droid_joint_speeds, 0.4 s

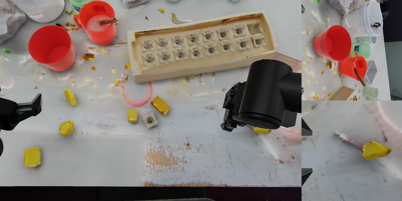R joints -85 -54 107 -122 111 -72 -3, 317 -236 71, 0 0 -100, -96 29 0, 54. L joints 25 19 30 -152 15 69 -29, 363 334 207, 80 -19 -57, -25 -97 -4, 107. Camera 155 -5 857, 26 1 -97, 0 -100 -1

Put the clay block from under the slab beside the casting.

[-0.47, -0.44, 0.72, -0.31, 0.95, 0.38, -0.72, 0.48, 0.00, 0.00, 0.00, 0.00, 0.00, 0.00, 0.00, 0.00]
